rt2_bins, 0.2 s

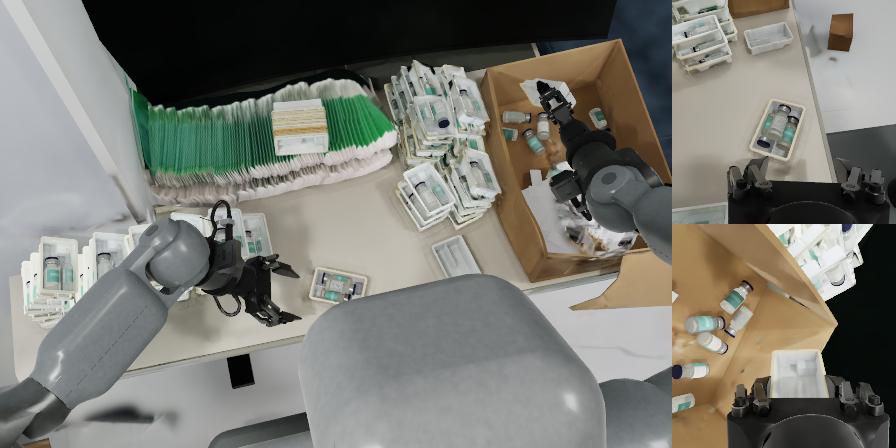R 619 -492 169, 88 -6 -48, 44 49 75, 60. L 385 13 80, -9 -59 -80, -99 16 -1, 74. Camera -18 38 1350, 38 -9 -92, -23 -97 0

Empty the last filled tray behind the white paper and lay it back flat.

0 123 141 140 145 127 125 90 122 143 130 129 128 140 41
